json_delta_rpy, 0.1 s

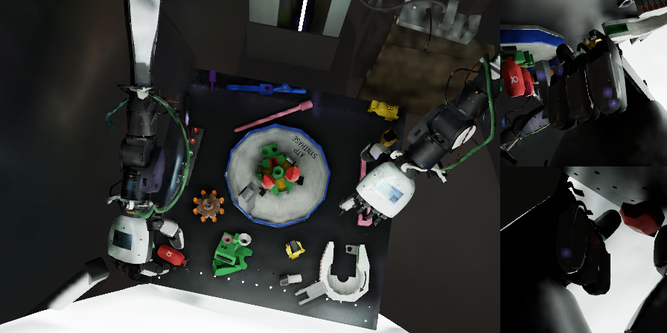R 664 -161 28, 20 74 -64, -97 25 -2, 35, tips 19 102 73, 20 43 78, 16 74 8, 35 72 0, 52 73 -14. L 433 186 61, -24 -70 -67, 97 -21 -13, 90, tips 30 -127 71, 26 -12 75, 21 -72 11, 36 -69 -3, 50 -67 -14. Camera 735 22 1182, -25 -5 -97, -22 98 0

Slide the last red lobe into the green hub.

{"right": {"position": {"x": 0.2, "y": 1.5, "z": -1.8}, "grip": 0.44}, "left": {"grip": 1.00}}
